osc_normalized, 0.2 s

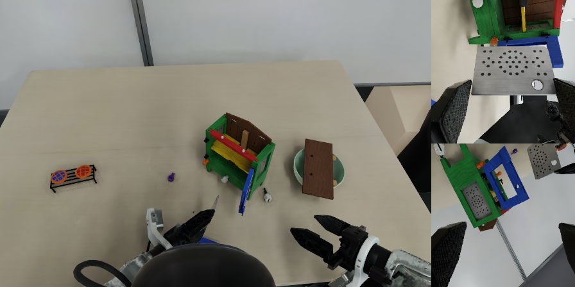R 225 -184 181, 66 65 -38, -48 75 46, 80. L 266 5 110, 69 -70 -17, 2 -22 98, 72. Camera 19 2 671, 63 -3 -78, -2 -100 2

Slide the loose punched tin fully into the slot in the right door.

[0.000, 0.000, 0.000, 0.000, 0.000, 0.000, -0.96, -0.031, -0.076, 0.016, -0.109, 0.003, -0.037, 0.25]
